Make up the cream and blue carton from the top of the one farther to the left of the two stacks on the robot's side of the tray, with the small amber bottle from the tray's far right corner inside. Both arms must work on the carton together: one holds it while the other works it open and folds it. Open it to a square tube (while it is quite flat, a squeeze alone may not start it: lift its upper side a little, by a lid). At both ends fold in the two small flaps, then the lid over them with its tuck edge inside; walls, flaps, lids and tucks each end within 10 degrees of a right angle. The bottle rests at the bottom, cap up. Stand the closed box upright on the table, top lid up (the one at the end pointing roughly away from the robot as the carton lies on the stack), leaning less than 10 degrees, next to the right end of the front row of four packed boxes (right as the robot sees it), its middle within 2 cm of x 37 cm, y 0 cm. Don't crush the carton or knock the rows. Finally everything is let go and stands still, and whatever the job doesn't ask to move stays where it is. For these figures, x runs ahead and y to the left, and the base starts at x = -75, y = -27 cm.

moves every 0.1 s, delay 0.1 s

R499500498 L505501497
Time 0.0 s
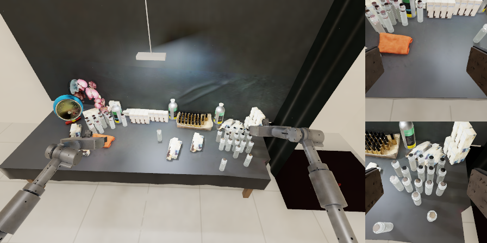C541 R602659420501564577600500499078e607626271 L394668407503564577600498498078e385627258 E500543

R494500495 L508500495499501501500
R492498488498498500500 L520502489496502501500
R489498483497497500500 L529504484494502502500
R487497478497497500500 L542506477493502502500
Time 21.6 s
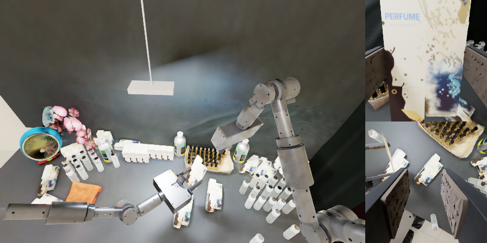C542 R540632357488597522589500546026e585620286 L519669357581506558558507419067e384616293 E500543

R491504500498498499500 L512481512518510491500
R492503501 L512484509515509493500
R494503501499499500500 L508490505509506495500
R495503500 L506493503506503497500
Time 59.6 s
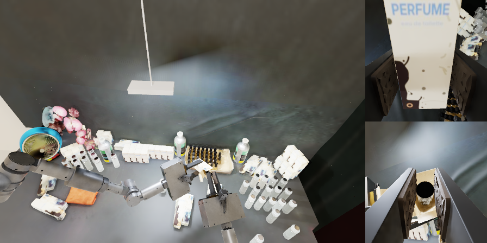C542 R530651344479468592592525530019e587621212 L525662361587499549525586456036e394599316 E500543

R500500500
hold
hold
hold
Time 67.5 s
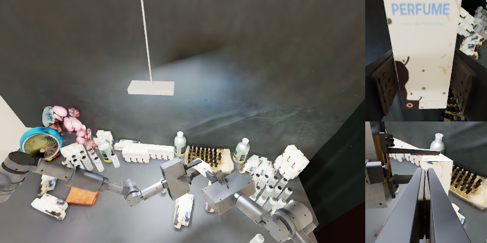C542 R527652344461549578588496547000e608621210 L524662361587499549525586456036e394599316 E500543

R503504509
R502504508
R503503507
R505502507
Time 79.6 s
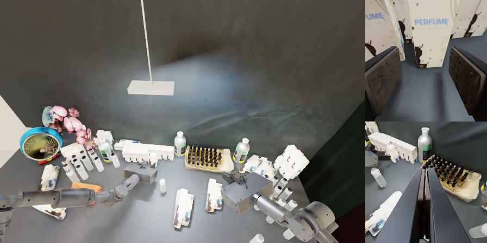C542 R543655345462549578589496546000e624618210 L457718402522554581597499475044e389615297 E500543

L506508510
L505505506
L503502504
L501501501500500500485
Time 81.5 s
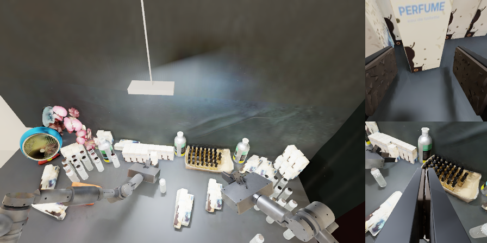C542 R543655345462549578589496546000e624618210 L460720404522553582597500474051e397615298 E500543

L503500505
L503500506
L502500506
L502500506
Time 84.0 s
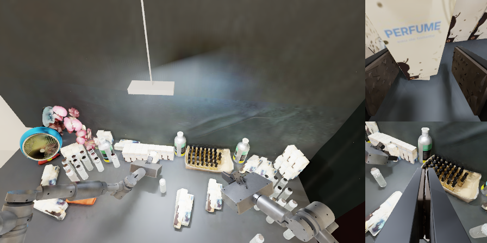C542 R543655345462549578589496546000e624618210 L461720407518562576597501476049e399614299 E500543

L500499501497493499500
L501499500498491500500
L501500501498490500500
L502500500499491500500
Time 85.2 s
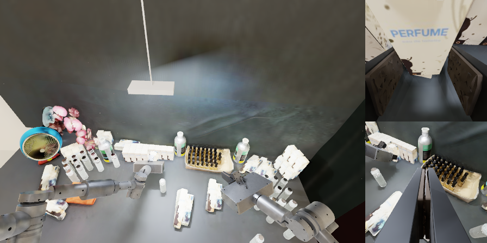C542 R543655345462549578589496546000e624618210 L461720407503568574600500496041e407614299 E500543

L500500500500500500492
L499501500500500500495
hold
hold
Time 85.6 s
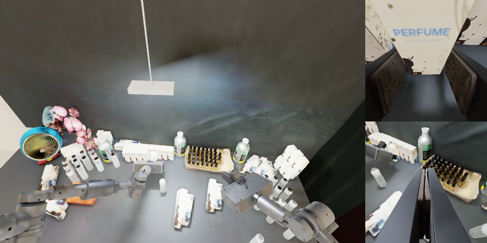C542 R543655345462549578589496546000e624618210 L461720407503567574600500496036e407614299 E500543

L500500500500500500507
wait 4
L499500499
L499499497
L496498497
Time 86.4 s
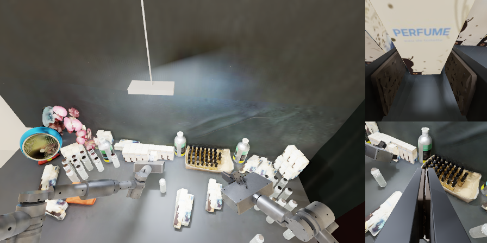C542 R543655345462549578589497546000e624618210 L461719407503567574600499496036e406614299 E500543

L494499497
L492501498
L493502499
L494502500
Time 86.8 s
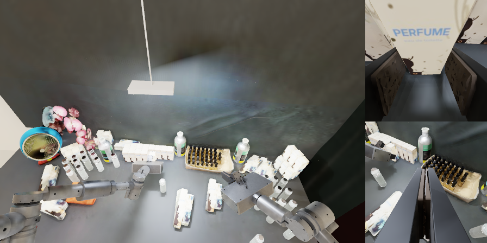C542 R543655345462549578589497546000e624618210 L458719406503567574600500496036e403615299 E500543

L496503500
L498502499
hold
hold
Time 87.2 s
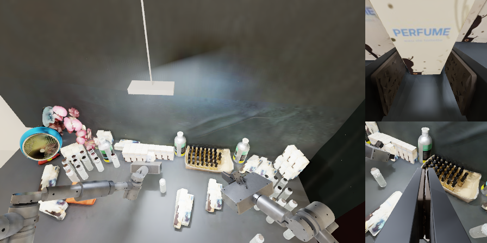C542 R543655345462549578589497546000e624618210 L458720406503567574600500496036e402615299 E500543

hold
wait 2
L500500500500500500514
L500500500500500500514
L500501500500500500505
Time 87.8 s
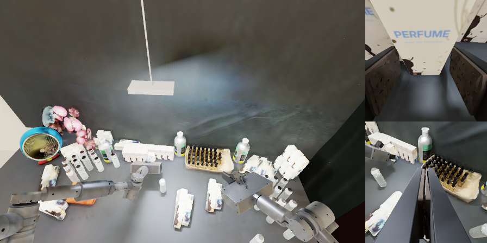C542 R543655345462549578589497546000e624618210 L458720406503567574600499496050e402615299 E500543

hold
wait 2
L500497497
L500494493
L499493491
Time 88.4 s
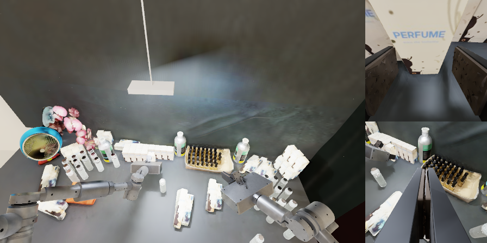C542 R543655345462549578589497546000e624618210 L458718405503567574600500496050e400615298 E500543

L498493491
L498490489
L498487486502500500500
L496480483503500500500
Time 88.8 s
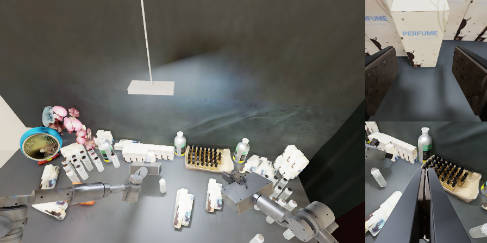C542 R543655345462549578589497546000e624618210 L458713400503566575600500496050e392616296 E500543

L496474480503500500500
L494471482503500500500
L495471483504500500500
L495475487503499500500e483503486
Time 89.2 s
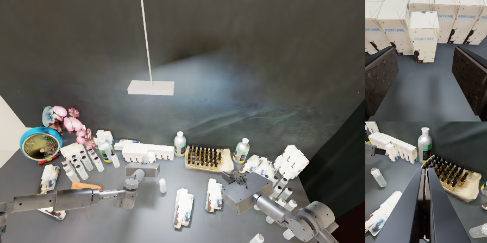C542 R543655345462549578589497546000e624618210 L457701393504562578600499496050e383617292 E500543

L496480490502500500500e488503488
L497491495
L498499499
hold
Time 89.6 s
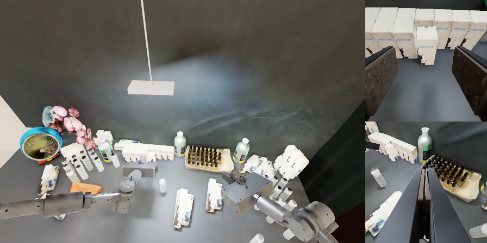C542 R543655345462549578589497546000e624618210 L456696390504561579600499495050e378617288 E500543

hold
hold
hold
hold
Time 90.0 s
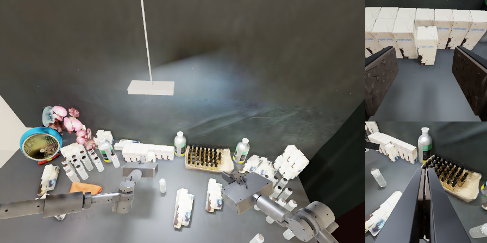C542 R543655345462549578589497546000e624618210 L456696390504561579600499495050e378617288 E500543

hold
hold
hold
hold
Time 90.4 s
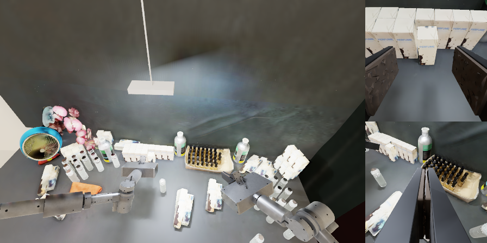C542 R543655345462549578589497546000e624618210 L456696390504561579600499495050e378617288 E500543

hold
hold
hold
hold
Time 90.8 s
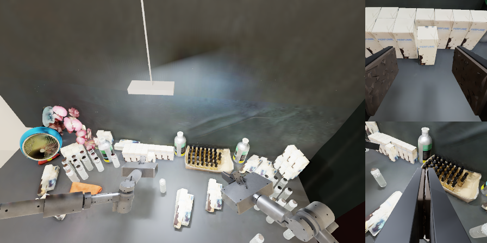C542 R543655345462549578589497546000e624618210 L456696390504561579600499495050e378617288 E500543

done
